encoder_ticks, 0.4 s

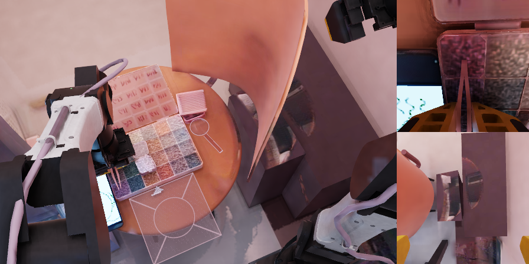R joints -41 91 109 -88 -17 -35, 274 -353 301, 45 1 -89, -3 -100 -3, 94. L joints -14 107 68 -52 0 -14, 315 100 29, 0 1 -100, 0 -100 -1, 11. Camera -24 55 785, 41 -17 -90, -39 -92 0
1584,3080,3288,1051,1852,1645,94,1885,3265,2827,1456,2049,1887,11

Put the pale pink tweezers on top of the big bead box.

1584,3080,3288,1051,1852,1645,94,1887,3258,2841,1447,2047,1883,22
